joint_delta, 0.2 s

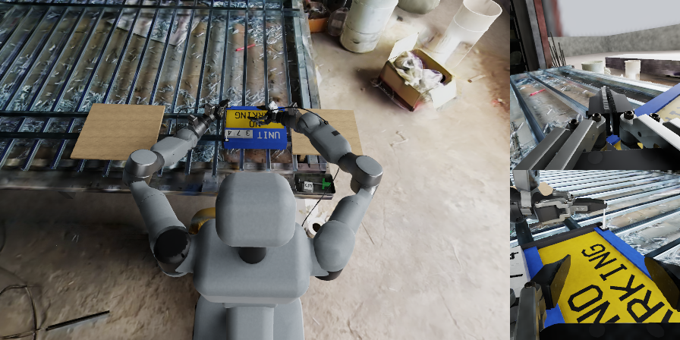R joints 15 57 -60 58 74 -4 -33, 740 7 183, 48 81 -35, 86 -51 0, 80. L joints 163 58 -93 -51 -107 -36 22, 812 134 185, 80 -60 4, -60 -80 1, 2. Camera -197 8 1206, 51 -1 -86, 2 -100 3

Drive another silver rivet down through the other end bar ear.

R500500500500500500500501 L507504499508499497503498
